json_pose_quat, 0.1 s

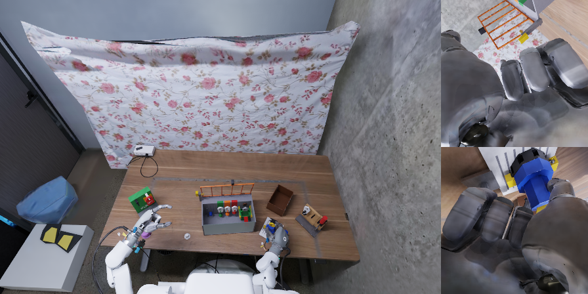R 414 -272 62, 58 21 -79, -34 94 0, 33, tips -53 -139 234, -51 -183 235, -22 -137 133, -3 -139 130, 16 -145 125. L 360 254 302, 10 -96 -25, 97 15 -19, 74, tips -85 122 221, -86 209 221, -35 144 124, -15 144 123, 4 153 118. Camera -81 -19 1332, 65 3 -76, 3 -100 -2
{"right": {"position": [0.414, -0.272, 0.062], "rotation": [0.321, -0.165, 0.931, 0.058], "gripper": 0.033, "thumb": [-0.053, -0.139, 0.234], "index": [-0.051, -0.183, 0.235], "middle": [-0.022, -0.137, 0.133], "ring": [-0.003, -0.139, 0.130], "little": [0.016, -0.145, 0.125]}, "left": {"position": [0.360, 0.254, 0.302], "rotation": [0.415, 0.468, 0.636, -0.452], "gripper": 0.074, "thumb": [-0.085, 0.122, 0.221], "index": [-0.086, 0.209, 0.221], "middle": [-0.035, 0.144, 0.124], "ring": [-0.015, 0.144, 0.123], "little": [0.004, 0.153, 0.118]}}

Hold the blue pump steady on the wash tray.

{"right": {"rotation": [0.321, -0.165, 0.931, 0.059], "gripper": 0.000}, "left": {"gripper": 0.077}}
